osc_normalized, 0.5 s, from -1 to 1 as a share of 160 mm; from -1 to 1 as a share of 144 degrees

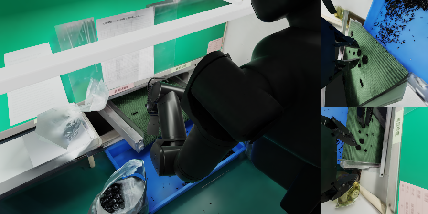R 484 -228 246, 80 13 -59, 16 -99 1, 103. L 522 5 194, 47 -44 -77, 69 72 1, 41. Camera -180 503 942, 62 -44 -64, -58 -81 0

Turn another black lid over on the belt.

[0.000, 0.000, 0.000, 0.000, 0.000, 0.000, -1.00, -0.018, 0.058, 0.143, 0.135, -0.175, -0.160, 0.18]
